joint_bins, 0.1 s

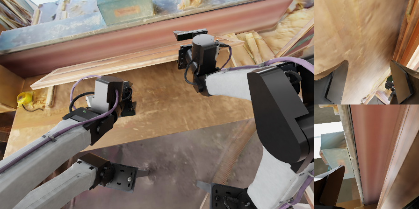R joints 27 119 65 41 7 92, 511 45 136, 92 33 -22, -21 -7 -97, 87. L joints -11 60 23 -10 -19 -109, 293 199 77, 69 21 -70, 67 18 72, 73. Camera 49 4 560, 40 16 -90, 18 -98 -9

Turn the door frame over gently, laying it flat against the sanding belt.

128 128 135 121 128 127 255 126 132 124 145 124 131 214
